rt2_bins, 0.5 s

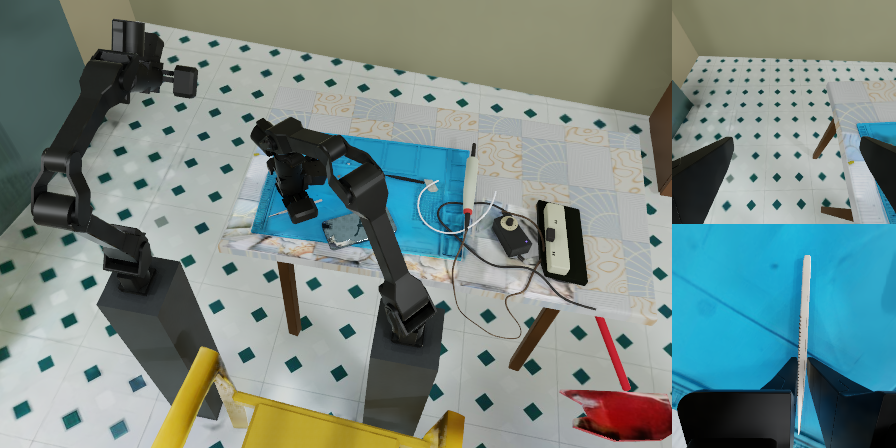R 260 11 15, 0 -2 -100, -83 -56 1, 6. L 354 298 282, 77 0 -64, -1 -100 -1, 86. Camera -535 -261 1148, 56 12 -82, 20 -98 0

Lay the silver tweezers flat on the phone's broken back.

0 125 117 142 128 128 128 255 128 128 128 128 128 128 0
